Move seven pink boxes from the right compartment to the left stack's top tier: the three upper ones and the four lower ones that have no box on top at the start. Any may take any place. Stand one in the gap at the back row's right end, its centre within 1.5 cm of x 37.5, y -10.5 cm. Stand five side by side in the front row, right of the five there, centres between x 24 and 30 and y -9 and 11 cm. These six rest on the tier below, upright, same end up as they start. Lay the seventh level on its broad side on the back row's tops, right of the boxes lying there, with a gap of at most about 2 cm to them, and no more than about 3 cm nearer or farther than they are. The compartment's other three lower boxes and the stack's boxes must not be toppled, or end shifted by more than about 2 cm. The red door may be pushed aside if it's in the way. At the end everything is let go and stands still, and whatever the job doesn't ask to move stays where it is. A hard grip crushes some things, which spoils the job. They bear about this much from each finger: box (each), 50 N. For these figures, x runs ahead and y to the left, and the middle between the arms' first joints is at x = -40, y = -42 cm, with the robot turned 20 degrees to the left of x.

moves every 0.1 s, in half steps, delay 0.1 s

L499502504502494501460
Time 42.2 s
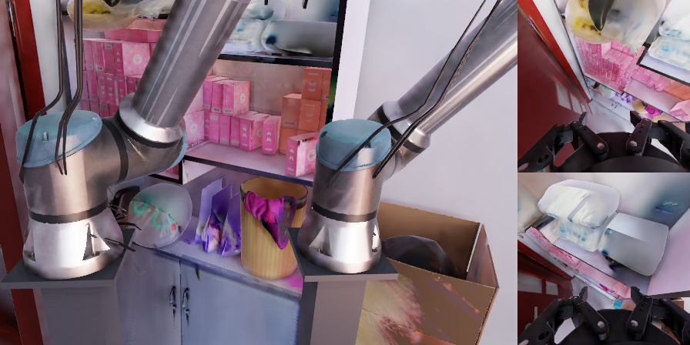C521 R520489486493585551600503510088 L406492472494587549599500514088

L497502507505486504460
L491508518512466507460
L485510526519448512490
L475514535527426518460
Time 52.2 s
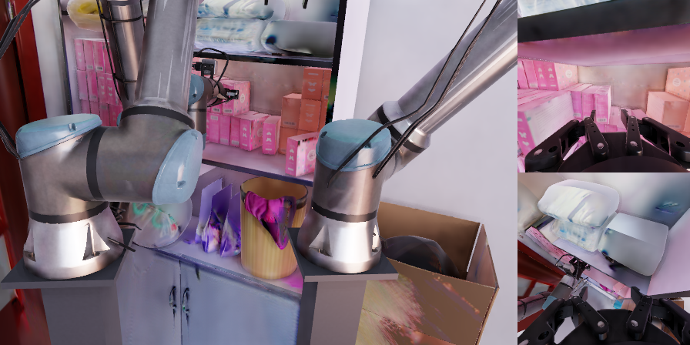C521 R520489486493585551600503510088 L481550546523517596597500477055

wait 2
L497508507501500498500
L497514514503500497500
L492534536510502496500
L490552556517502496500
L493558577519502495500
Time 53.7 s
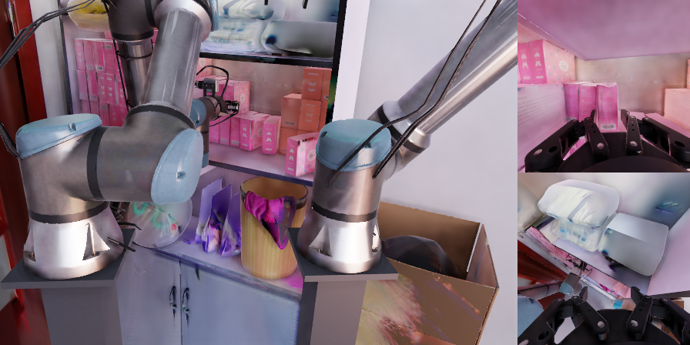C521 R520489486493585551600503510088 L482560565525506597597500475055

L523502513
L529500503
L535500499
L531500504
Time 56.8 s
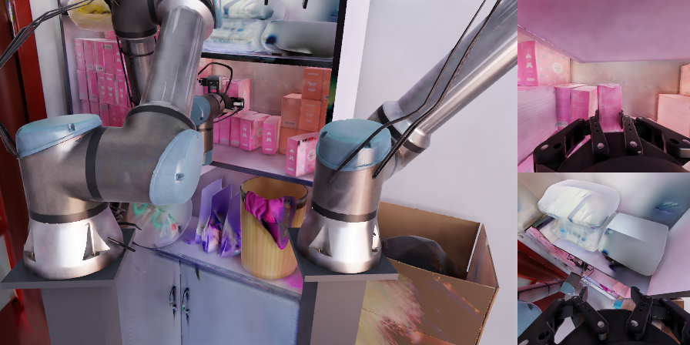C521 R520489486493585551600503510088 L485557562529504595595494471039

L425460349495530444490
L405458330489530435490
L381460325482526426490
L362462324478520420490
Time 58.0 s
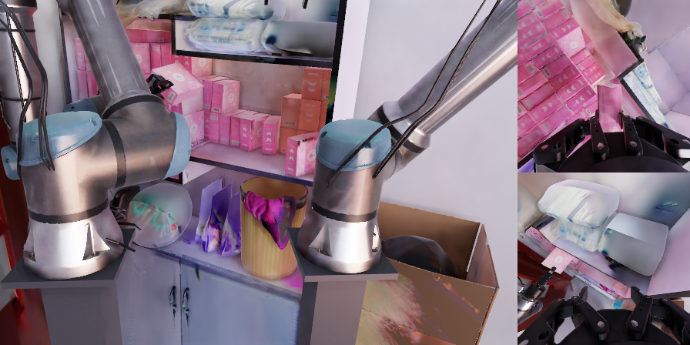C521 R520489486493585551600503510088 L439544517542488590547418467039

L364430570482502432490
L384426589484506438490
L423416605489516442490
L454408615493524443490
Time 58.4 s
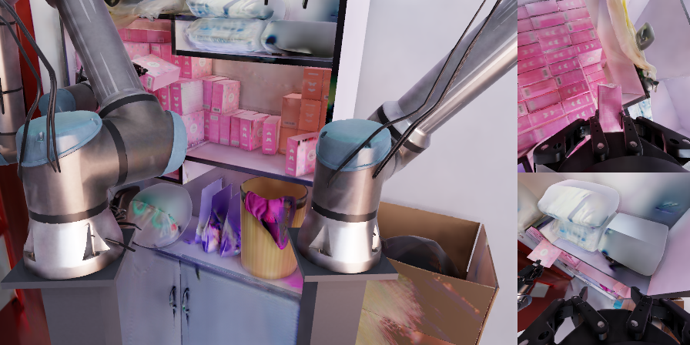C521 R520489486493585551600503510088 L420535525538484591519405475039

L486410615494526450490
L509414611496528457490
L517432591497522469490
L520450573498518478490
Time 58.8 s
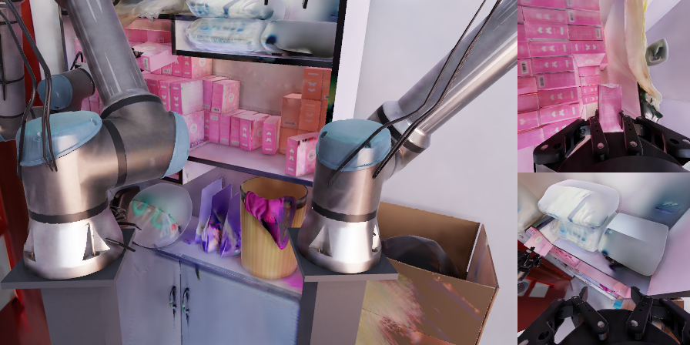C521 R520489486493585551600503510088 L419524538544477587497403476039

L516468547500512485490
L510484530499506491490
L506492517500504496490
L503498510
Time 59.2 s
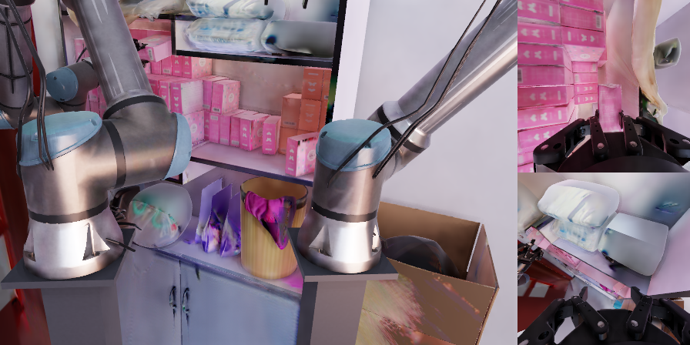C521 R520489486493585551600503510088 L420520544547475585491403476039

L502500505
L501502503
hold
hold
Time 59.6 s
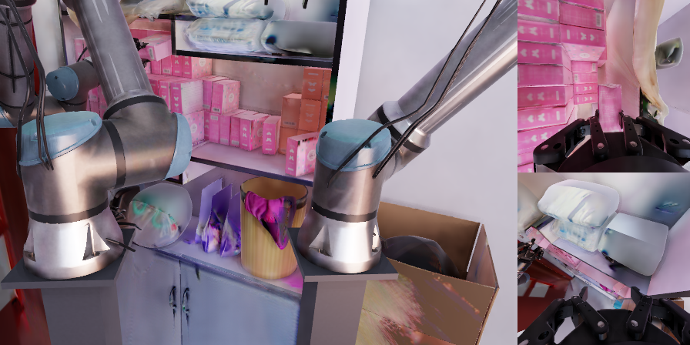C521 R520489486493585551600503510088 L421520544547475585490403477039

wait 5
L504498510
L510494519
L522488548
L533480574501498498490
L547474599
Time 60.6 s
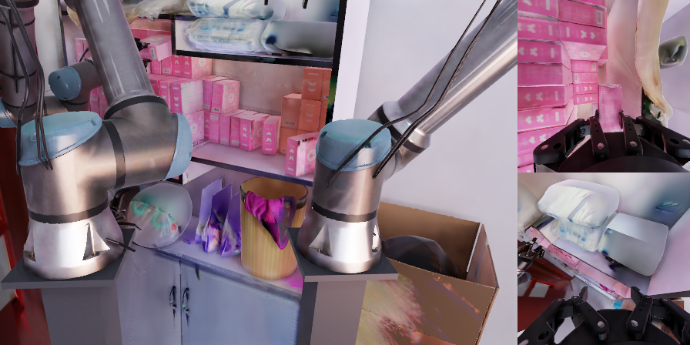C521 R520489486493585551600503510088 L422520547547475585490403477039

L556468617
L563466629
L566464636
L562466630
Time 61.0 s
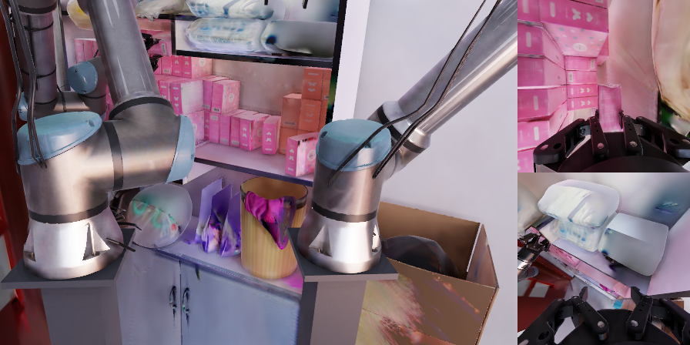C521 R520489486493585551600503510088 L429516562546474585490403476039

L557468622499498497490
L532474601
L509480584
L472486571
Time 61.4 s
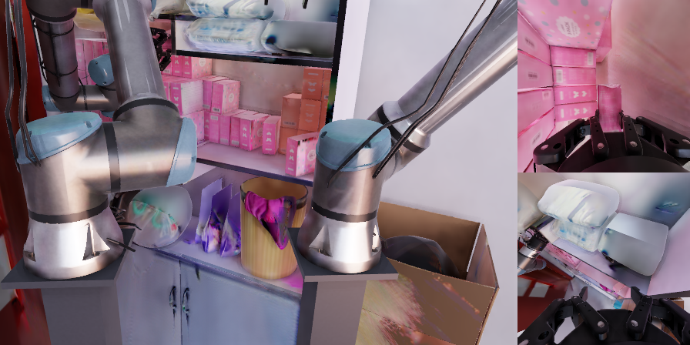C521 R520489486493585551600503510088 L435512576546474585489403477039

L440490562
L418494560497500501490
L401496557
L410498552
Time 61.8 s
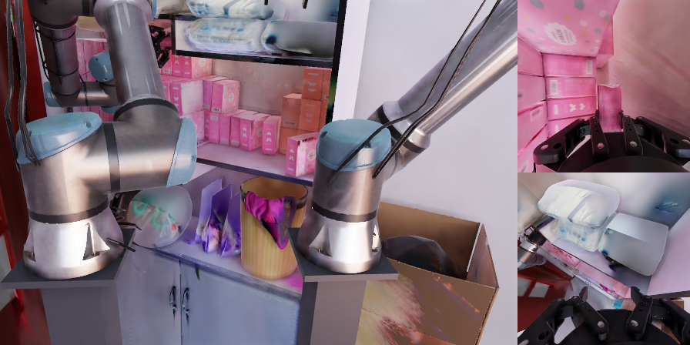C521 R520489486493585551600503510088 L428511583545475585489403477039

L420498548
L447500541
L470502537497500501490
L484502528497500501518
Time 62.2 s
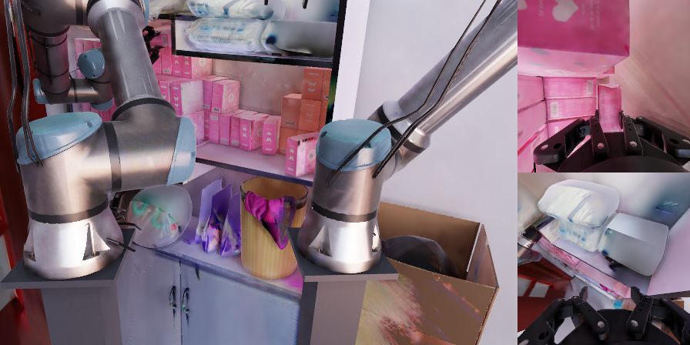C521 R520489486493585551600503510088 L420511588546475585489403478039

L494502519497500501518
L497502512499500502518
L500502506500500500518
L497500497500500500515
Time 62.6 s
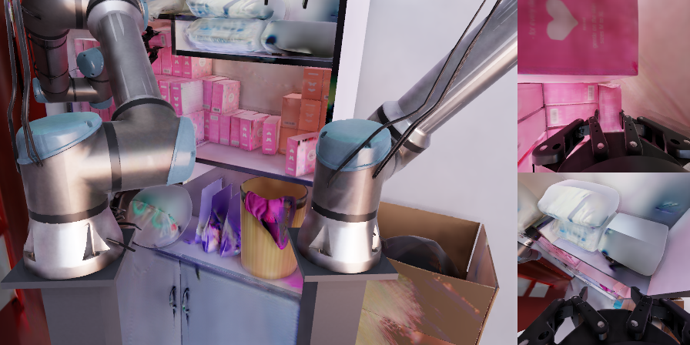C521 R520489486493585551600503510088 L418511591546476586490403478049

L494500489
L485500472
L476500458
L477496456
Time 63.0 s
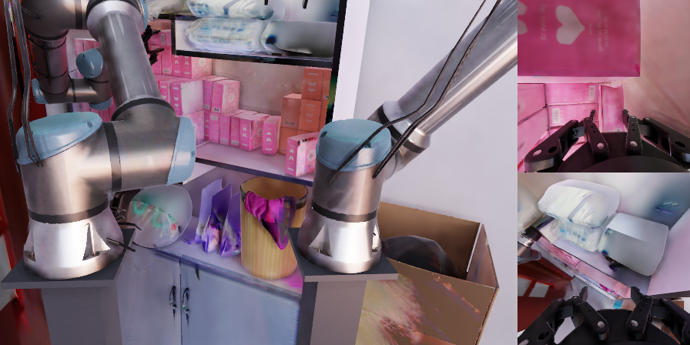C521 R520489486493585551600503510088 L418512590546476586490403479057

L478494459
L485494468500500500494
L489494478500500500494
L493494486500500500460
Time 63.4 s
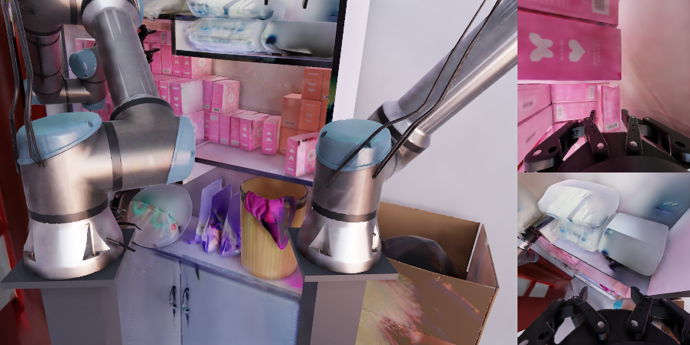C521 R520489486493585551600503510088 L415512585546476586490403479057

L494494493500498500460
L494492500498498499460
L493492501498496499460
L492492503498496499473
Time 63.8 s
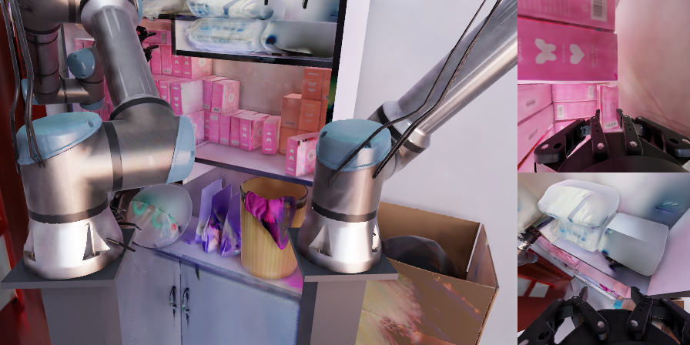C521 R520489486493585551600503510088 L414512584545477586490403479023

L492492503498496499488
L500494511
L506494517
L514494529
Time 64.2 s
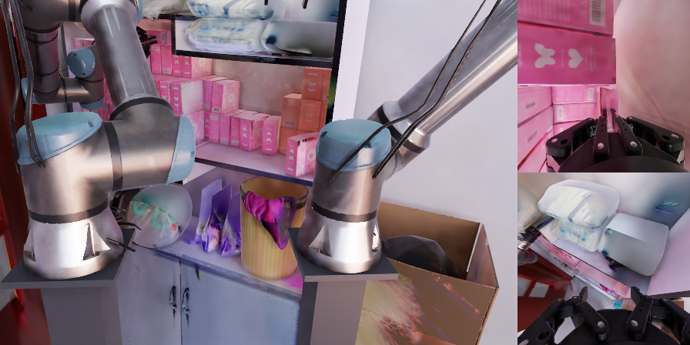C521 R520489486493585551600503510088 L414511585544477587490403480011

L519494538
L521498543
L523500546
L520500541
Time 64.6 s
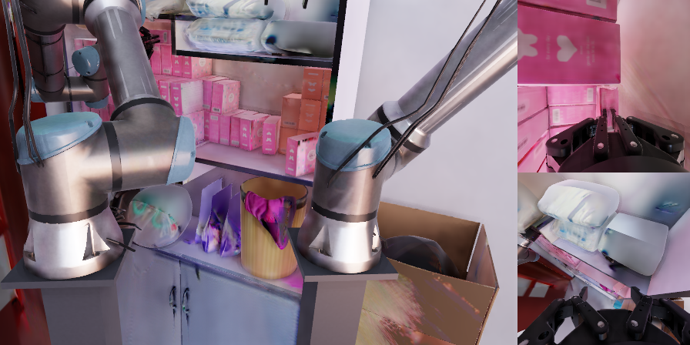C521 R520489486493585551600503510088 L416511589544477587490403480011

L516500535
L512500524
L507500516
L503500508
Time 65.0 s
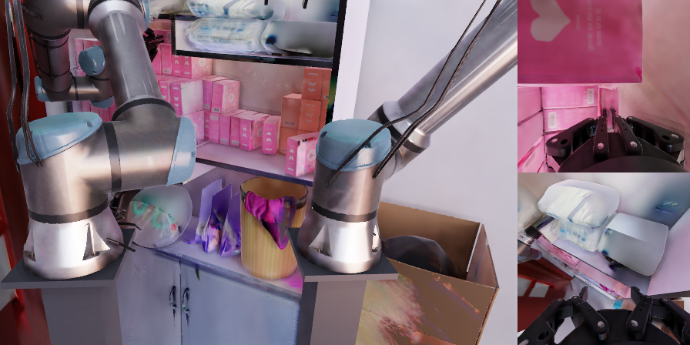C521 R520489486493585551600503510088 L418511593544477587490403480011

L502500505
hold
hold
hold
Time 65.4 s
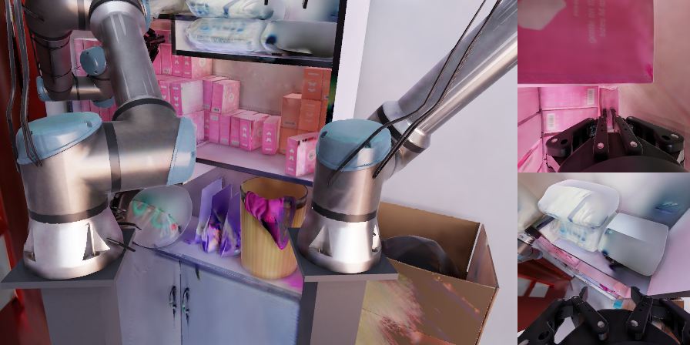C521 R520489486493585551600503510088 L418511594544477587490403480011

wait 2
L494502487
L490502477
L491512464496498505500
L492518456493498508500
L506538448487496516500
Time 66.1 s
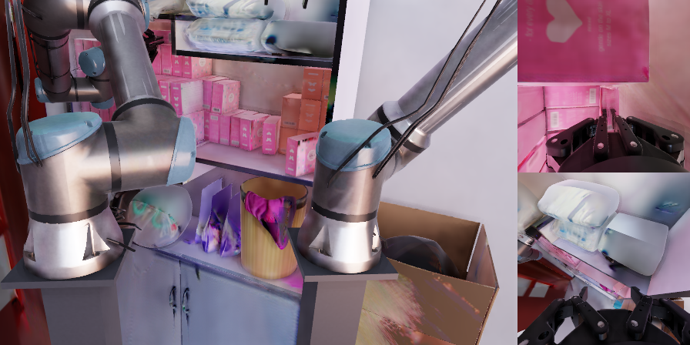C521 R520489486493585551600503510088 L417512592544478587490402481011

L519556443485496522500
L531570418485494531500
L540580395490492537500
L554578366501488546489
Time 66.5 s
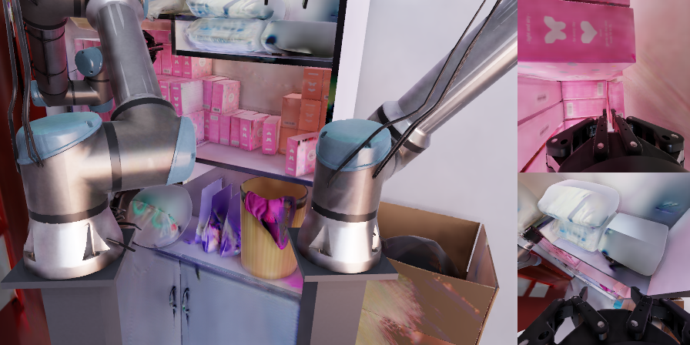C521 R520489486493585551600503510088 L420519584543488589500401487011

L565576343514484555489
L585566327531480568489
L599560318541478579490
L614546335545476587500
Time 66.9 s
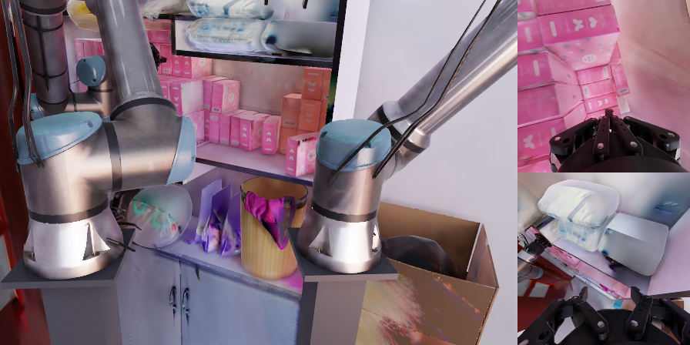C521 R520489486493585551600503510088 L428529566539492592525405481000

L624534354543474591500
L623530392535474590500
L621530424529474589500
L616550465519474592500
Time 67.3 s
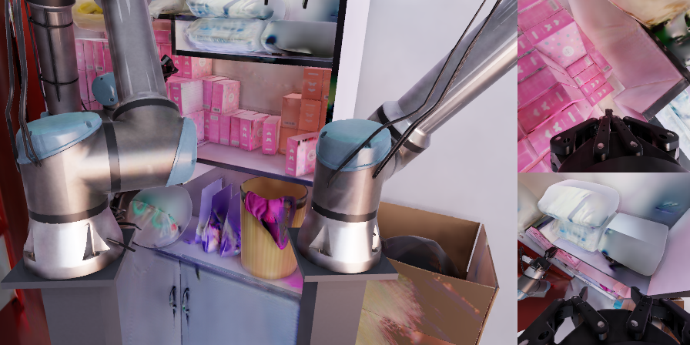C521 R520489486493585551600503510088 L441533551534490593556422471000

L614572496516472595500
L609600533509472601500
L605628560505472605500
L597632580501474600500
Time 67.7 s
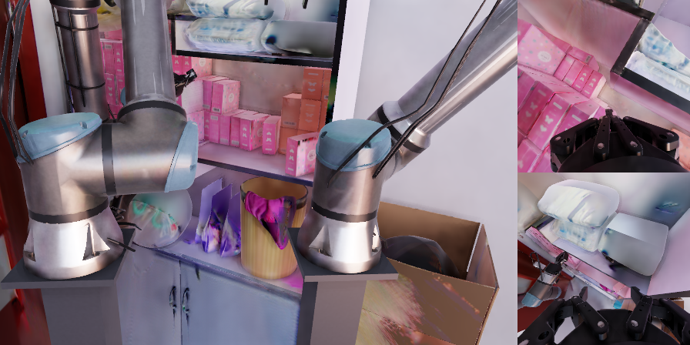C521 R520489486493585551600503510088 L456543550525495597587457476000

L587628595499478592500
L570604595499484573500
L555580593497488555500
L538552582498492536500
